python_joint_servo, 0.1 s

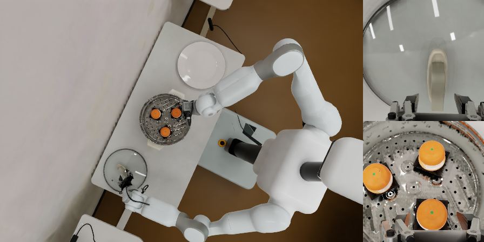R joints 57 70 -106 95 144 -26 24, 564 -5 240, 36 23 -91, 53 -85 -1, 72. L joints 2 -47 31 -35 137 -36 -32, 700 481 75, 49 -13 -86, 23 97 -1, 56. Camera 511 78 1466, 1 -4 -100, -89 -45 1
right.servo_j([0.998, 1.216, -1.848, 1.664, 2.518, -0.452, 0.411])
right.gripper.move(0.072)
left.servo_j([0.039, -0.824, 0.548, -0.610, 2.391, -0.624, -0.553])
left.gripper.move(0.056)

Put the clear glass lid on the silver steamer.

right.servo_j([1.018, 1.215, -1.849, 1.674, 2.528, -0.461, 0.410])
right.gripper.move(0.073)
left.servo_j([0.021, -0.841, 0.592, -0.568, 2.372, -0.602, -0.553])
left.gripper.move(0.055)
